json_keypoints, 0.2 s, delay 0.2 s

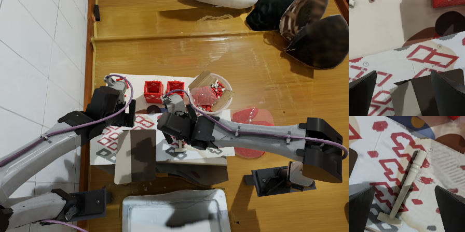R 236 -13 59, 56 21 -81, 36 -93 1, 87. L 304 193 72, 54 -23 -81, -30 -95 7, 78. Camera 46 25 741, 33 -4 -94, -12 -99 0
{"right": {"points": [169.2, -37.3, 155.7, 216.7, 37.3, 58.6, 254.9, -62.7, 59.4]}, "left": {"points": [238.8, 220.7, 168.9, 289.4, 146.5, 75.3, 318.6, 240.3, 68.5]}}

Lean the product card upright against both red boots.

{"right": {"points": [97.7, -43.7, 160.8, 143.1, 37.6, 68.1, 216.1, -31.2, 105.3]}, "left": {"points": [239.4, 328.2, 193.4, 276.5, 215.2, 137.6, 333.9, 300.0, 106.6]}}
